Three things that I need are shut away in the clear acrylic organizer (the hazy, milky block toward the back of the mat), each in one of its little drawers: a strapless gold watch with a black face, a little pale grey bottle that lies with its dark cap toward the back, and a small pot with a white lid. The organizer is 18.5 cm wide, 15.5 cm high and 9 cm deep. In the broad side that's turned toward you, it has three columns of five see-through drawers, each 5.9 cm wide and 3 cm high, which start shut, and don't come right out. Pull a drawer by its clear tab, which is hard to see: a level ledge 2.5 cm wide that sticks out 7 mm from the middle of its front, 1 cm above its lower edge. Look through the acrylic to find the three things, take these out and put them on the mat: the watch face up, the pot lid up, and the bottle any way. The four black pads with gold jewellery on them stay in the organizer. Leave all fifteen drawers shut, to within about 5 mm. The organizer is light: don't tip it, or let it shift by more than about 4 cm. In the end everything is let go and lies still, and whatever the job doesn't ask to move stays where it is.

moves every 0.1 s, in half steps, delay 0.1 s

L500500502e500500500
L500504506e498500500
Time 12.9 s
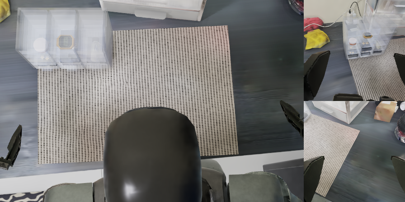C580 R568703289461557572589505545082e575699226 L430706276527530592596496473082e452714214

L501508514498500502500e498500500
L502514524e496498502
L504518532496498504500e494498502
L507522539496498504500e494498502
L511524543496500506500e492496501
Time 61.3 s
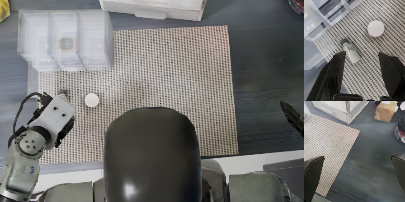C580 R568703289460557572589505545082e575699226 L452742286524576560581519444042e434700216

L464490502515458481500
L464488504515458481500
L476494500509472487500
L474494498509472487500
L472496500509468485500
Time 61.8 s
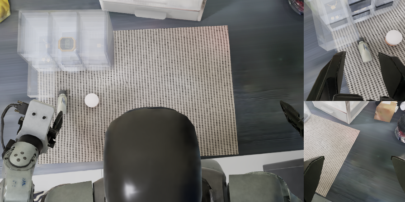C580 R568703289460557572589505545082e575699226 L445740287514567573595512471042e442703210

L468496506511460481500
L471496514511462481500
L481496513507474486500
L489500515503484490500
L495502520502488494500
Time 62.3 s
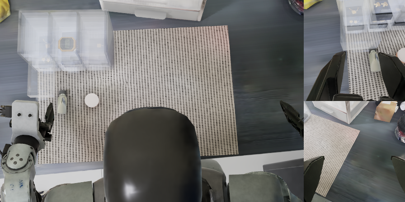C580 R568703289460557572589505545082e575699226 L440738291504560580600503492042e446708211

L498504526502488494500
L502506524500490494500e497512522
L504508524498494494500
L506508524498496494500
L506508526498496496500
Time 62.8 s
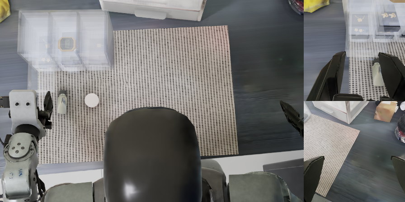C580 R568703289460557572589505545082e575699226 L439738297500559581600501499042e445711216

L506508526
L504506524
L504506524
L504506526
L506506528
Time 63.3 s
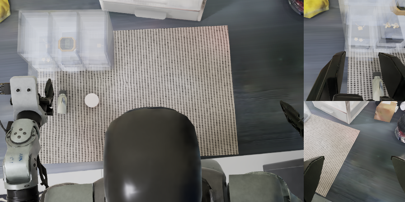C580 R568703289460557572589505545082e575699226 L439739304499559581600501500042e444713223

L506506528
L504506524
L504506522
L504506524
L504506524
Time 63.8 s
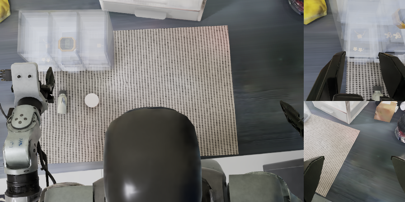C580 R568703289460557572589505545082e575699226 L440739310500559581600500500042e443715230

L502504524
L501504514
L502500506
L503498490
L503496478
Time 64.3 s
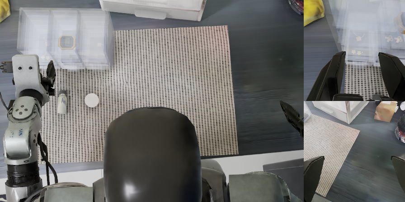C580 R568703289460557572589505545082e575699226 L440740313500560580600500500042e443715232

L503494480
L507488482506500498500
L515486481508500497500
L520486473508500497500
L520482475508500499500
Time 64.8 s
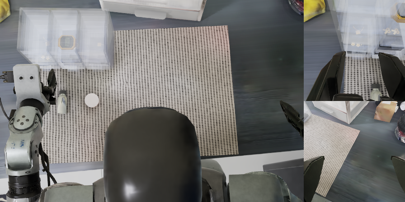C580 R568703289460557572589505545082e575699226 L441739307500559581600500500042e444715227

L520482475508502501500
L517484481508502501500
L521484487508500499500
L522484494508500499500
L526486496508502501500
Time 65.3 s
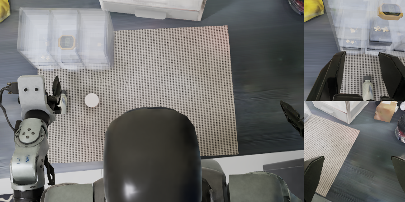C580 R568703289460557572589505545082e575699226 L445736304500554584600499501042e447714221

L524490496508502501500
L524490496508502501500
L522490496506500500500
L520492495506502500500
L520494495
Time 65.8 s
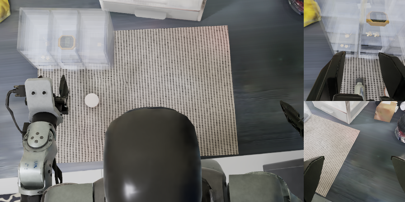C580 R568703289460557572589505545082e575699226 L448734303500550587600500501042e449715220

L518494495504502498500
L518492497e497494492
L516494495504500498500e495492490
L520496495
L518496495
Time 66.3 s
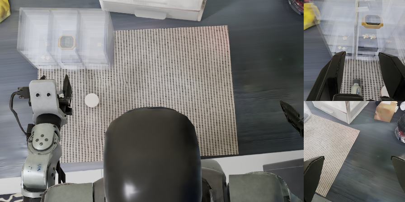C580 R568703289460557572589505545082e575699226 L450732303499547588600501501042e449714218

L516496497502502498500
L518496495504502498500
L518496495
L516494495
L516494495504502498500
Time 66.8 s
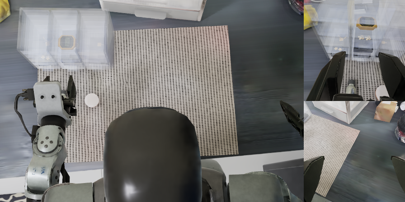C580 R568703289460557572589505545082e575699226 L452731303499545589600500501042e449714218

L518496495
L514498495
L512498497e492494495
L508498497e492494495
L510500497
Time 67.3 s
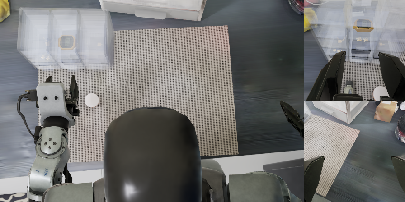C580 R568703289460557572589505545082e575699226 L454730303499544590600501500042e450714217

L508502495
L508504495
L506502496
L504500500
hold
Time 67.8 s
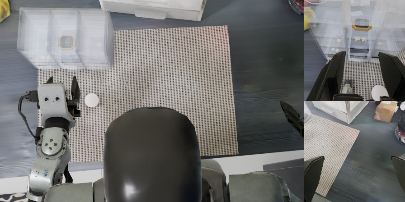C580 R568703289460557572589505545082e575699226 L454731302500544590600500500042e449714217

hold
hold
L501504510
L500510522500502500500
L501510518
L499514520
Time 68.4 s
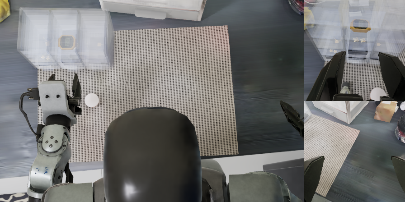C580 R568703289460557572589505545082e575699226 L455732304501544590600499500042e449714219

L498512524500504502500
L498514532
L496512524
L497510522
L497508522
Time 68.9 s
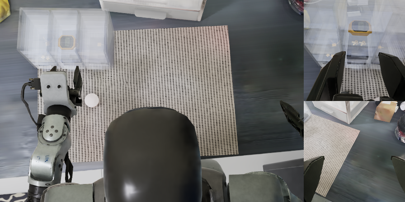C580 R568703289460557572589505545082e575699226 L455735309502545589600499498042e448716224

L498504526
L498504524
L497504516
L497504510
L498500506
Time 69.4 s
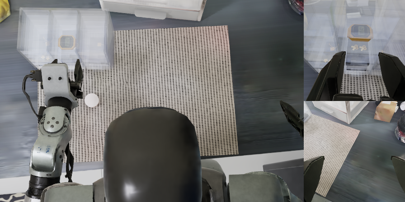C580 R568703289460557572589505545082e575699226 L455736313502545589600499498042e448717227

L498498506
L498498504502500502460
L498498504502500502460
L500496504502502500472
L502496504500502500475
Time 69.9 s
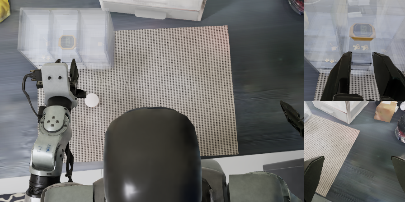C580 R568703289460557572589505545082e575699226 L455736313502545589600500498025e448717228

L500496502500502500475
L500496502500500500475
L499498488
L500498476
L500498478
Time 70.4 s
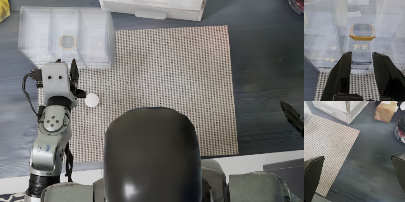C580 R568703289460557572589505545082e575699226 L455736311502545589600500498025e448717226

L500498478
L500498474
L498498468
L498498466
L500498468
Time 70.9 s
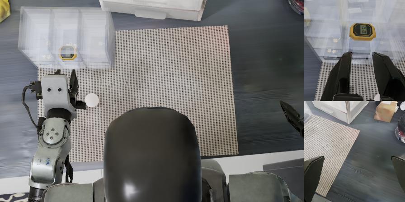C580 R568703289460557572589505545082e575699226 L455736306502545589600500498025e449715220

L500496470
L500496470
L500498466
L500498466
L500498476
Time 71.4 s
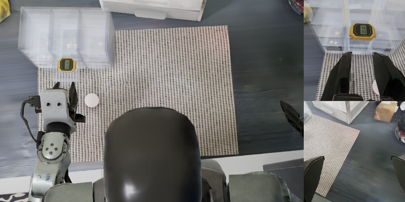C580 R568703289460557572589505545082e575699226 L455736299502545589600500498025e449711213

L500498478e496480478
L500498474e496478474
L500498470
L500498472
L499498482
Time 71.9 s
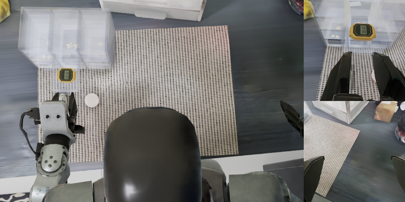C580 R568703289460557572589505545082e575699226 L454736293502545589600500498025e449708208

L501498488
L500500494502500500514
L500498494502500500512
L500500496502500500510
L499508492
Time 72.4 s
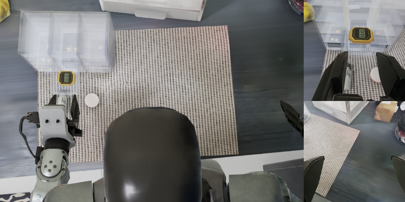C580 R568703289460557572589505545082e575699226 L455735293503543590600500497036e450706206

L498508494
L498506496
L497498492498504500500
L497492486496510500500
L495482482498522500500
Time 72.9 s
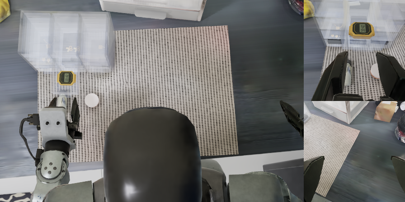C580 R568703289460557572589505545082e575699226 L454736291504545589600500495036e448704206

L497474484498532500500
L497472492500540500500e448456504
L496472498500544500500
L494476502502546500500
L492476503500544500500
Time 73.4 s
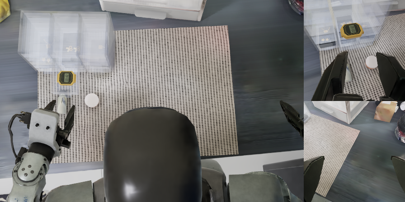C580 R568703289460557572589505545082e575699226 L455731288531547583593501464036e439697207

L490478503500544502500
L491476507502544502500
L489476507502544502500
L491476507502544504500
L489478509499544508500
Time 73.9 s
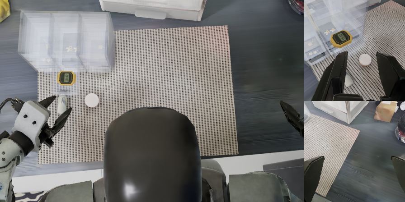C580 R568703289460557572589505545082e575699226 L455728288557549566575502433036e431692214

L489478509499542510500
L489480513499542514500
L491480513497540516500
L491486515497538522500
L489490515494534526500
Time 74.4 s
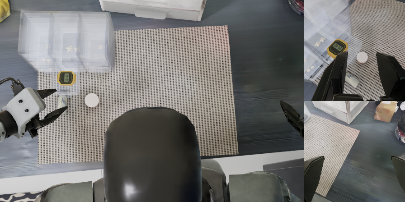C580 R568703289460557572589505545082e575699226 L454725290570558542548506412036e425688225

L489494521496530532500
L490496523495526538500
L491498515496514526500
L491498515496510526500
L493496520498510526500
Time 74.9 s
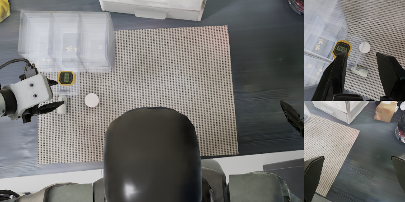C580 R568703289460557572589505545082e575699226 L454725292562575525527510404036e422682235

L492494524500510528500
L491498519500508526500
L491500517498508526500
L491496519500508526500
L489498513498506522500
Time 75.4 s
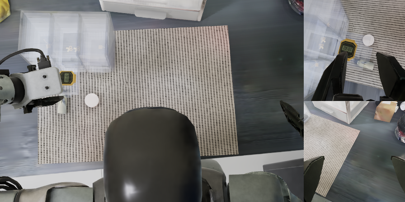C580 R568703289460557572589505545082e575699226 L454725296549585519516513402036e422680241

L489498511498506522500
L489496517500506522500
L491494519500506522500
L489496517500506522500
L489494515501502518500
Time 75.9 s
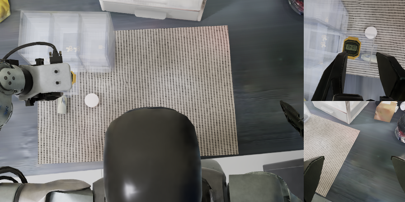C580 R568703289460557572589505545082e575699226 L454725297539591514507513401036e423680246

L489494515501502518500
L489492517503504518500
L491490521502506522500
L489490519503506520500
L491490519503504518500
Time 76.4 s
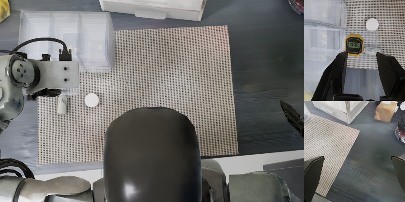C580 R568703289460557572589505545082e575699226 L454726299527596511499512401036e424682250

L489492517503502516500
L491490517503500510500
L491488513506498506500
L491486513506498502500e500486502
L493484514506496500500
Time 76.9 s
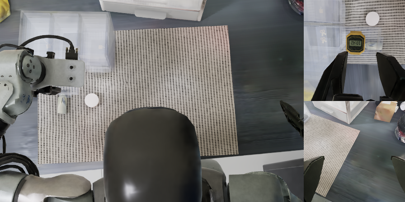C580 R568703289460557572589505545082e575699226 L453727300520597509496510401036e425682253

L495484514506498500500
L497490510
L497490508
L498492506
L500496504
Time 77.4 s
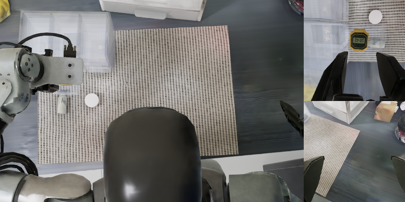C580 R568703289460557572589505545082e575699226 L452725301520597511496512401036e425681253

hold
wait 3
L502504498
L502508498
L504512496
L504512496
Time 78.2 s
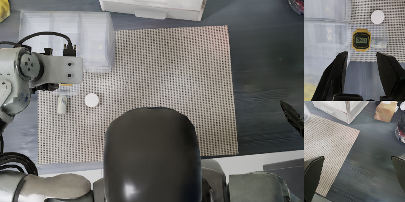C580 R568703289460557572589505545082e575699226 L453725302520597513497514401036e425681253

L504514494
L502514496
L502516496
L502518498
L500514498
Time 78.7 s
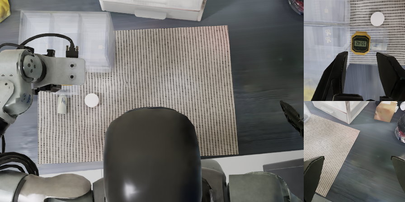C580 R568703289460557572589505545082e575699226 L454727301521597512497513401036e425682254

L500514498e500496502
L500516498e500496502
L502516496
L502516496
L504514498
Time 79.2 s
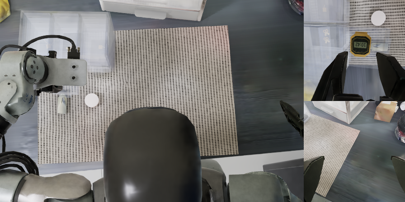C580 R568703289460557572589505545082e575699226 L454729301520597512497513401036e425682254

L504516498
L504516498
L500516498
L500516500
L500516500
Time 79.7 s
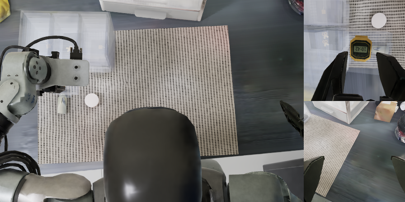C580 R568703289460557572589505545082e575699226 L455731302521597512497513401036e425683255

L500516500
L498514500
L500514500
L500514500
L500514500
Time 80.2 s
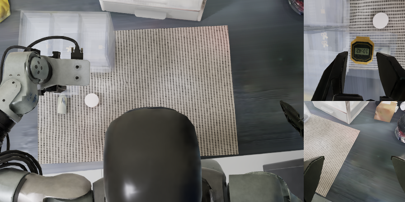C580 R568703289460557572589505545082e575699226 L455734302521597512497513401036e426684255

L500512500
L500508498
L500506498
L498506498
L498506498
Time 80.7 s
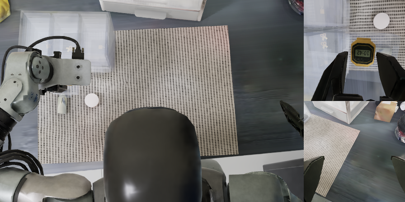C580 R568703289460557572589505545082e575699226 L455734303521597512497513401036e426685255

L500504498
L500504498
L500504498
hold
hold
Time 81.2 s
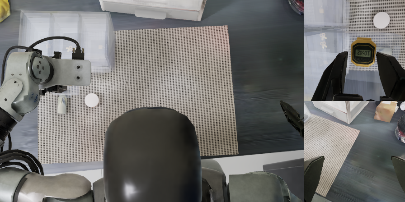C580 R568703289460557572589505545082e575699226 L455735302520597512497513401036e426685255

hold
hold
L500500500500498500485
L500500500500500500485
L500500500500500500491
L500500500500500500491
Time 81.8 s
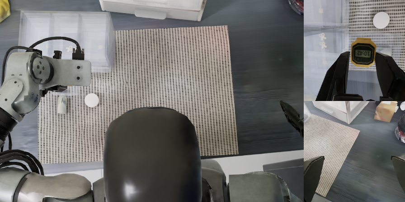C580 R568703289460557572589505545082e575699226 L454734302519597511497512401031e426684255

L500500500500500500491
L500484498
L500470496
L500448494
L504432496
L515448491
L527470488500504496490
L533484486500506498490
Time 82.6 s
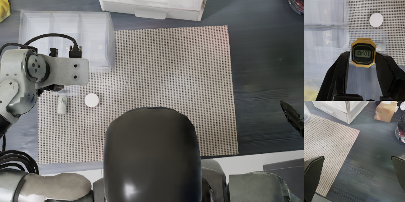C580 R568703289460557572589505545082e575699226 L456726300520597511495512401031e425681255

L533486488502508498490
L533488488502506498490
L523494492
L523494492500504500490
L525496490500506500490e503492510
